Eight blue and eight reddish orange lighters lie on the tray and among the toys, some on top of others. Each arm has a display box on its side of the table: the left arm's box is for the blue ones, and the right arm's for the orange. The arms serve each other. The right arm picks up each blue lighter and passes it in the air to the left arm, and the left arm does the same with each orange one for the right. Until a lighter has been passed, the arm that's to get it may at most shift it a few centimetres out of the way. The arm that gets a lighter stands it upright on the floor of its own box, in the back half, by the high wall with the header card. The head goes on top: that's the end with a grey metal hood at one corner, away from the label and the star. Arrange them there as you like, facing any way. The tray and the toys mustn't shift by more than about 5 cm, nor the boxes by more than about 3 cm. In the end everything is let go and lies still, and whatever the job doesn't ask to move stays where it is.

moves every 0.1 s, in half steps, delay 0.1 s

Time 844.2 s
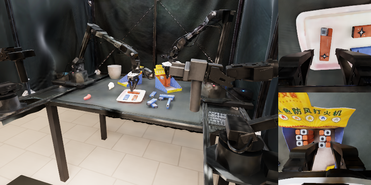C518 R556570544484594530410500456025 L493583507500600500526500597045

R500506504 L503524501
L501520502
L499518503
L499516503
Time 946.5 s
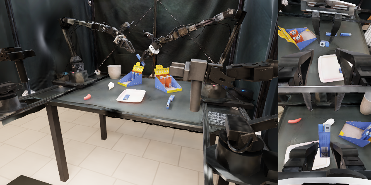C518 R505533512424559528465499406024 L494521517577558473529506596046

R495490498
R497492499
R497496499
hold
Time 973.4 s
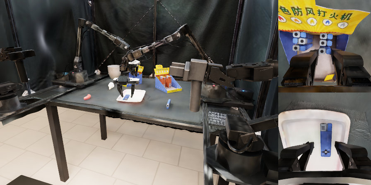C518 R484585484501600499599499486046 L494571570527594522434501575024

R500500500500500500460 L502500499499500498514
R500500500500500500460 L502500499499500498513
R500500500500500500467 L500498500500500500510
R500500500500500500476
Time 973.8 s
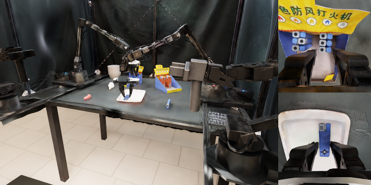C518 R484585484501600499599499486024 L494571570527594521434502575034

R500500500500500500476
R500500500500500500476
R500476500 L499486498
R500452500 L497474497
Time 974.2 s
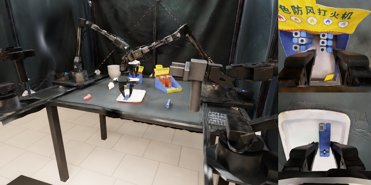C518 R484585484501600499599499486024 L493571570526594521434501575035

R500426504499510507490 L497458493
R496404511500518515490 L497446488
R496410521499528522490 L492436482499502494512
R502432530500536524490 L489430474499502494512
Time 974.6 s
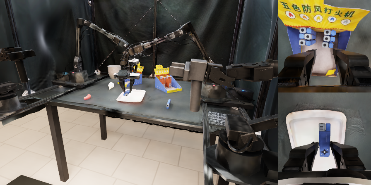C518 R485576484498600499598501480024 L491567570524595522433501574037

R505446537499540527490 L484428463499506494507
R505448537497540528490 L479432457499510494500
R508450534497540528490 L492440451500518491500
R511452535497540528490 L503454446500526489500
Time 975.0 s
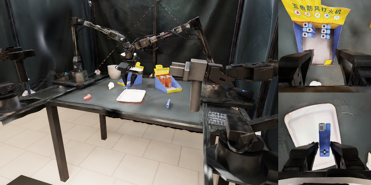C518 R486568488485599500590514458024 L488555565528594520435503576046

R514454533495540528490 L509468446499530487500
R514454533495540528490 L516472447500530485500
R516454532492540527490 L516474447500530485500
R516454532492538527490 L518474446500532485500
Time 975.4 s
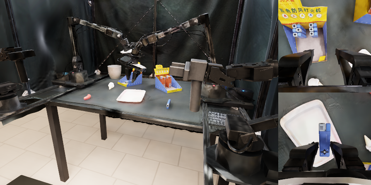C518 R489562493470595502575525438024 L489550557538591515448508585046

R521456532492538527490 L516472447499532483500
R522458530490538528490 L516470445501530482500
R523460529490538528490 L514468446501530482500
R524460531490538528490 L512468442501530482500
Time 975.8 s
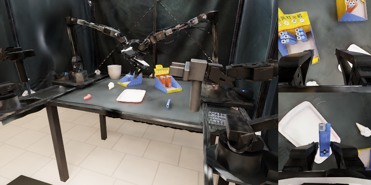C518 R493556497457590506555531422024 L492545549549587508464512593046

R526462530489538529490 L511468445501530482500
R527464527489538529490 L508468444501530482500
R530466529487538530490 L508466444501530482500
R532468528487536530490 L506464443503528481500
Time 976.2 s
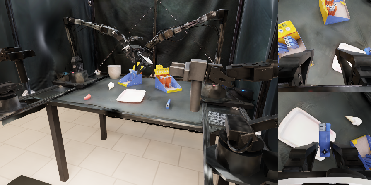C518 R498550500445583511531532410024 L494540540558582499482514597046

R532468528487534530490 L506464443502528480500
R533470527487534530490 L504462444502528480500
R535472524487534530490 L502462445502528480500
R535472524486534532490 L503462446502528480500
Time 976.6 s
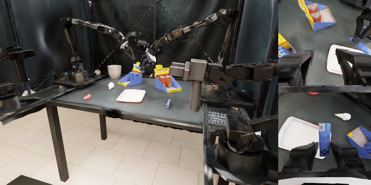C518 R505544504433572517503526404025 L495533531567574489501513599046

R536476523485534531490 L500460445504528479500
R535474524483532531490 L498460444504526479500
R513468525481530528490 L496458445503524477500
R494460531476532526490 L495460448504524479500
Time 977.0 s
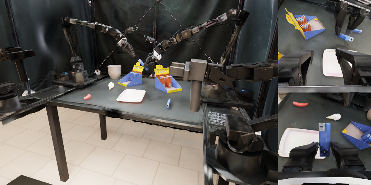C518 R510539507424561524480515403025 L495526523573565481517510598046

R482468523481522517490 L496468460502520484500
R476470521490514511490 L496480471500514489500
R475474517492510508490 L498488479499508494500
R477482517493508505490 L499492483500506496500
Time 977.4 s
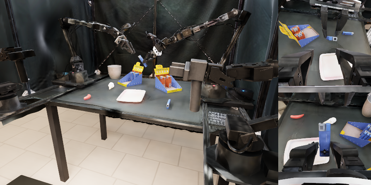C518 R508535509423558526470503405025 L494522519576560475526507596046

R479482518495506504490 L497492484500506496500
R479484516495506504490 L498492486502506495500
R481484517494508502490 L497492484502506495500
R482486514495506504490 L499494483500506496500
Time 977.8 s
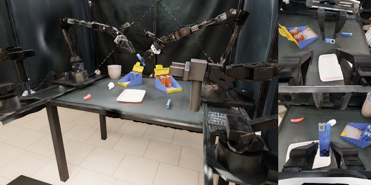C518 R506533510423558527467500406025 L494521517577559474528506596046

R486490513 L499494487500506496500
R490494513 L500498489
R490492513 L500498491
R490492513 L500500491
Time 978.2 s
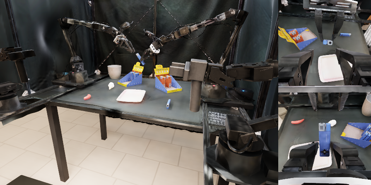C518 R505532510423558526467498406025 L494520517577558473529506595046

R490492513 L501498493
R493496509 L501500493
R498498505 L500500496
hold
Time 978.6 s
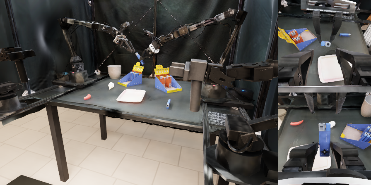C518 R504532511422557527466498406025 L494520516577557472530506595046

hold
hold
hold
R472476510500502496490
R446454521499504494490
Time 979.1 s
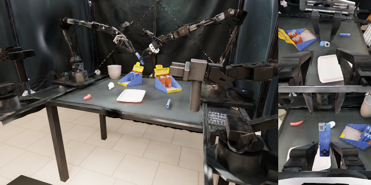C518 R504531512423557527465498406025 L494520516577557472530506595046

R458464518499504494490
R479484502
R495498493
R498500490
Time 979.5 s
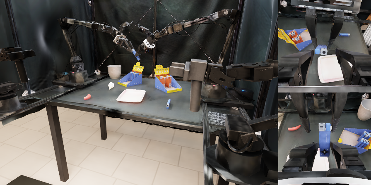C518 R498526516425559530463499407025 L494520516577557472530506595046

R498502490
R498502490
R499500494
hold
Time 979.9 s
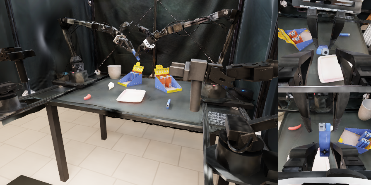C518 R498526515425559529463499407025 L494520516577557472530506595046

hold
hold
hold
L500502500500498500460
L501500497500500500460
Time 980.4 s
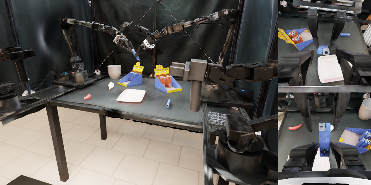C518 R498526515425560529463499407025 L494520516577557472530505595033

L502500499500500500468
L500502500500500500477
L500502500500500500477
L500500500500500500477
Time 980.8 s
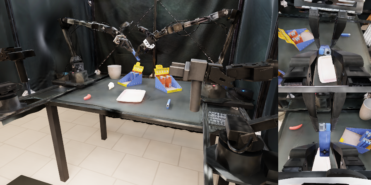C518 R497526514425560528464499407025 L494520516577557472530505595024

R502498504500500500523
R501498502500500500523
R501498502500500500518
hold
hold
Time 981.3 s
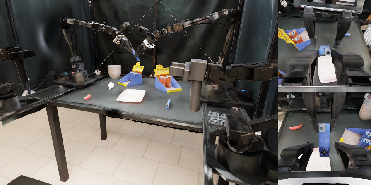C518 R497526514425560528464499407045 L494520516577557472530506595024

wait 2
R518488490 L487488506
R537476480501498497500 L475480509
R541500458503488488488 L465482526498494505490
R535534439506478478488 L462490538498488510490
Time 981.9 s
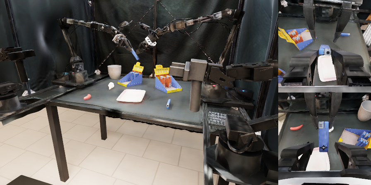C518 R502521513425560528465501406041 L491518517577558472530506595024

R519542448504480479493 L475498533498490510490
R513550444504478479500 L490514543498484512490
R511562441504476474500 L501532552498478516490
R508554448502480480500 L504526544499482513490
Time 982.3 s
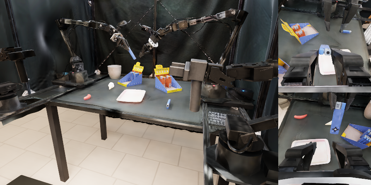C518 R504526505429566522476507403034 L488519521575562476524509597024

R512560447503478477500 L503534547500482515490
R517568443506474473500 L503540553499478518490
R514556452504480479500 L504532544499482513490
R517558449505476476500 L503536547500480515490
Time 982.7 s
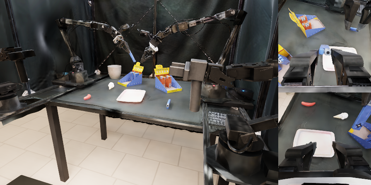C518 R506533497434574516490512401034 L488524528572568483513511598024

R524566444506472473500 L501540552499478518490
R530574434506468469500 L498544562500474520490
R533574431508466468500 L496544567500470520490
R537572434508464468500 L494544566500470520490
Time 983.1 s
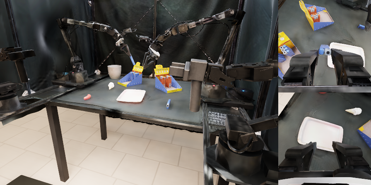C518 R509541488442581509509517402034 L488530535566574491500513599024

R539570435508464468500 L491544565498472520490
R543566438506464469500 L488542564498472520490
R548566440506464469500 L487542565498470520490
R552564443507464471500 L486540563500470520490
